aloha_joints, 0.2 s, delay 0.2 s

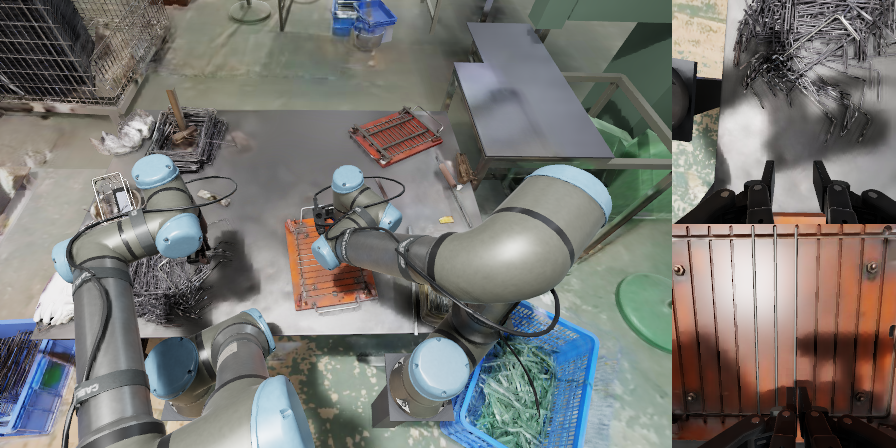R joints -47 -95 -129 -47 88 -57, 400 -94 49, 3 0 -100, 98 18 2, 5. L joints -62 -54 -133 -84 89 -72, 275 271 194, 1 0 -100, 99 16 1, 36. Camera -166 -45 980, 57 -2 -82, 0 -100 2
[-1.085, -0.950, -2.313, -1.468, 1.552, -1.250, 0.42, -0.813, -1.655, -2.252, -0.813, 1.543, -0.991, 0.06]

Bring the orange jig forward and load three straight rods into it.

[-1.085, -0.950, -2.313, -1.468, 1.552, -1.250, 0.41, -0.813, -1.459, -2.183, -1.076, 1.542, -0.990, 0.45]
